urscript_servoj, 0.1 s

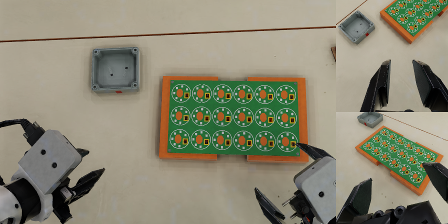R joints 5 -70 4 -50 50 36 1, 238 -113 104, 66 51 -55, 71 -66 24, 78. L joints -49 107 -56 -38 -86 23 -9, 245 143 118, 48 -51 -72, -72 -70 1, 30. Camera 163 -12 690, 26 9 -96, 1 -100 -8
servoj([0.0846, -1.2295, 0.0705, -0.8761, 0.8651, 0.6261, 0.0248]) # right
rq_move(6) # right
servoj([-0.8483, 1.8707, -0.9742, -0.6576, -1.4970, 0.3980, -0.1553]) # left
rq_move(159) # left

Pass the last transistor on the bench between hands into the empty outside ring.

servoj([0.0848, -1.2295, 0.0688, -0.8771, 0.8665, 0.6263, 0.0248]) # right
rq_move(3) # right
